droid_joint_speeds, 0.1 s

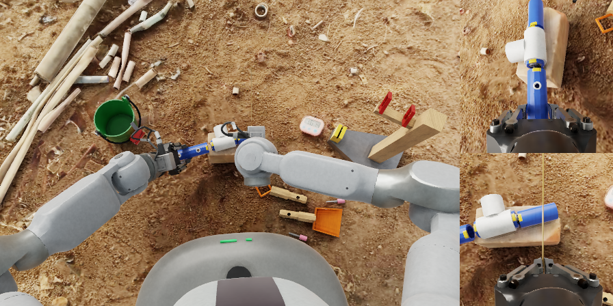R joints -8 65 -61 89 125 -15 69, 423 -45 134, 23 -2 -97, -1 -100 2, 2. L joints 33 -43 38 -84 -7 20 20, 460 144 97, 39 -39 -83, -92 -25 -32, 32. Camera 148 25 1255, 26 0 -97, -2 -100 0

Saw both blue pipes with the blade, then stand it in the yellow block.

[-0.01, -0.12, 0.04, 0.04, 0.03, 0.01, -0.01, 1.00, 0.00, 0.04, -0.01, -0.02, -0.01, -0.01, 0.01, 1.00]
